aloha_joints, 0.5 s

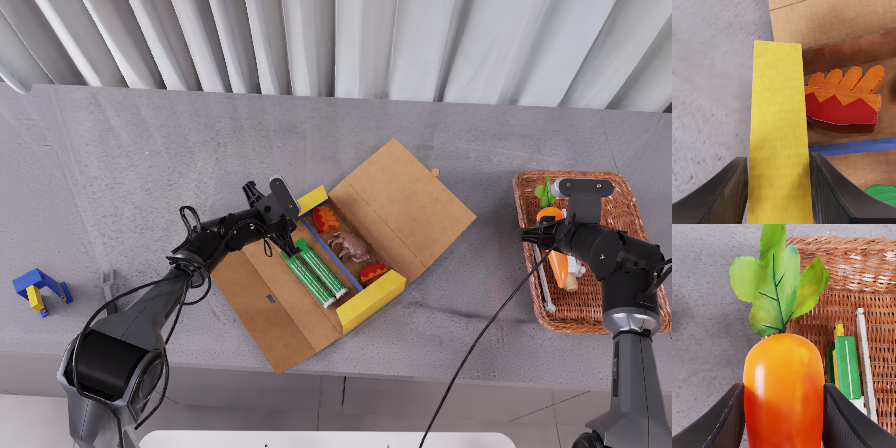R joints -15 86 -75 9 47 -20, 389 -377 156, 63 -3 -78, -3 -100 2, 38. L joints -19 110 -78 -34 23 66, 469 85 57, 60 -41 -69, -76 -57 -32, 31. Camera -3 -10 854, 49 0 -87, 1 -100 0
[-0.324, 1.912, -1.357, -0.602, 0.396, 1.155, 0.31, -0.260, 1.500, -1.304, 0.164, 0.818, -0.344, 0.37]

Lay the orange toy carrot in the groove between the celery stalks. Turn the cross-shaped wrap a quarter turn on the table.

[-0.286, 2.019, -1.546, -0.861, 0.605, 1.515, 0.21, -0.059, 1.450, -1.260, -0.003, 0.767, -0.111, 0.00]
